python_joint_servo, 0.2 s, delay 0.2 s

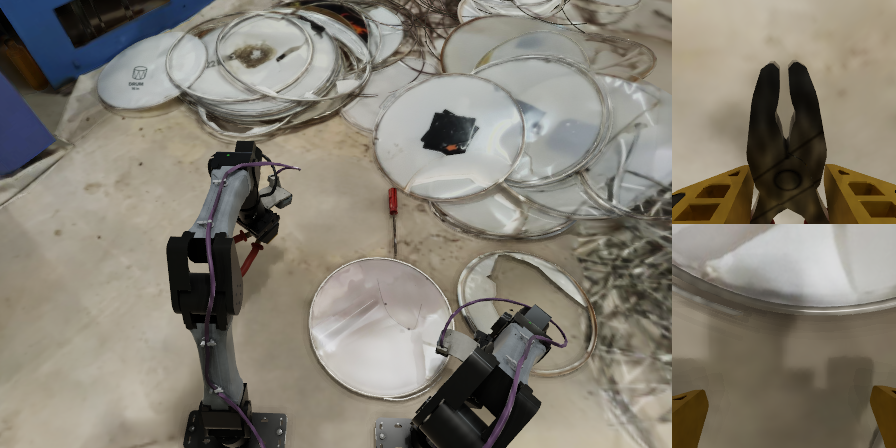R joints -45 75 35 -53 -7 -108, 130 -291 37, 5 13 -99, 89 -45 -1, 93. L joints 0 118 105 -73 4 38, 410 183 130, 7 -7 -100, -61 -79 1, 36. Camera -116 -5 945, 56 1 -83, 3 -100 1
right.servo_j([-0.788, 1.305, 0.604, -0.927, -0.125, -1.893])
right.gripper.move(0.093)
left.servo_j([0.005, 2.056, 1.830, -1.281, 0.068, 0.667])
left.gripper.move(0.036)

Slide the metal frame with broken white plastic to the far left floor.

right.servo_j([-0.747, 1.337, 0.616, -0.893, -0.137, -1.909])
left.servo_j([0.069, 2.089, 1.939, -1.361, 0.071, 0.702])
left.gripper.move(0.000)
